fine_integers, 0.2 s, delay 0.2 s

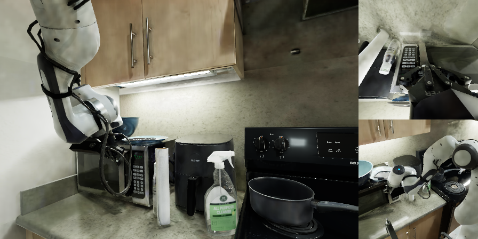R 591 237 213, 53 2 -85, 1 100 2, 0. Camera 6 -292 391, 93 38 0, 38 -92 -3
59086,23742,21271,187,25807,266,25

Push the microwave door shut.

57273,23009,23131,-492,26412,-43,4365
